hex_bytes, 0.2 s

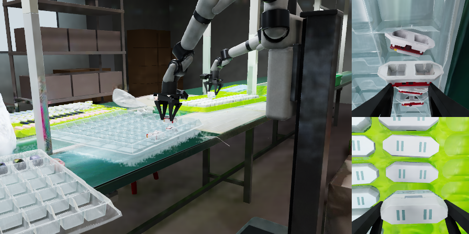R 219 242 1898, -14 98 -12, -66 0 75, 65. L -36 238 1146, -9 99 -13, 83 1 -56, 39. Camera 304, 0 20 98, 100 1 0

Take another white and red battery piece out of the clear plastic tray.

800800800800800800656A6E7A778384B7EE969B1A
